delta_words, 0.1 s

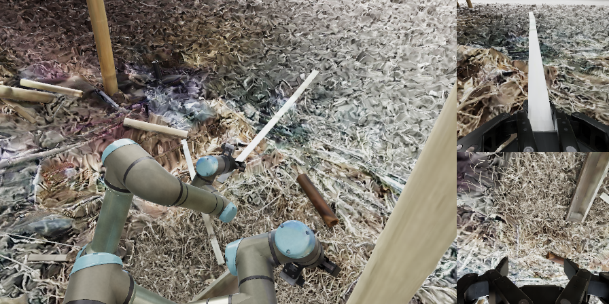R 239 939 569, 34 86 37, -75 1 66, 88. L 47 1213 1215, 43 60 67, 84 0 -54, 33. Camera 1352, 0 69 73, 100 0 0

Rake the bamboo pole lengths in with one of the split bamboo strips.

L up 3 away 1 tipaway 0 close 33
